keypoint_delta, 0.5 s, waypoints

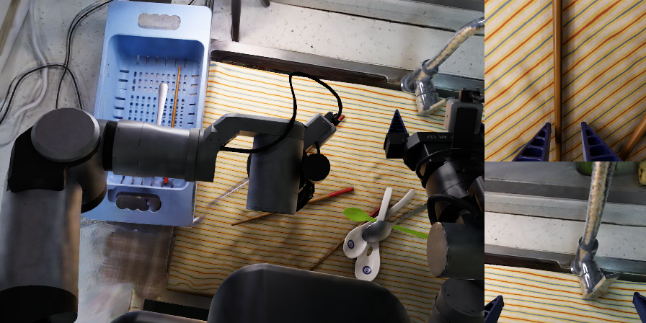R 293 900 260, 0 57 82, 100 1 0, 103. L 75 1043 189, 15 98 15, 71 0 -71, 26. Camera 1056, 0 98 20, 100 0 0

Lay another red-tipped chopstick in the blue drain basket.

L500501499482501517519501480
